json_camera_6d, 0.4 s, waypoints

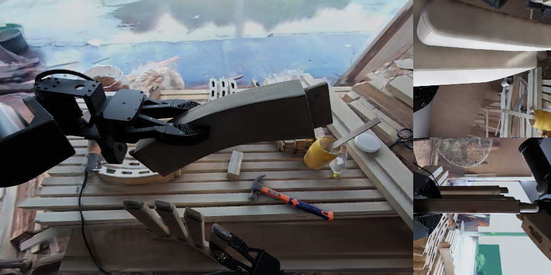R 23 265 492, -85 -46 24, 52 -69 50, 17. L -6 -24 336, 99 10 4, 5 -73 68, 34. Camera 761, 0 -58 -81
{"right": {"position": [0.023, 0.265, 0.492], "rotation": [0.061, -0.553, -0.831, 0.518, -0.694, 0.500], "gripper": 0.017}, "left": {"position": [-0.006, -0.024, 0.336], "rotation": [-0.097, 0.671, 0.735, 0.047, -0.734, 0.677], "gripper": 0.034}}

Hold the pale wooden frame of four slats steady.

{"right": {"position": [0.023, 0.265, 0.492], "rotation": [0.060, -0.554, -0.831, 0.520, -0.693, 0.499], "gripper": 0.000}, "left": {"position": [-0.061, 0.075, 0.326], "rotation": [-0.472, 0.411, 0.779, 0.238, -0.792, 0.562], "gripper": 0.000}}
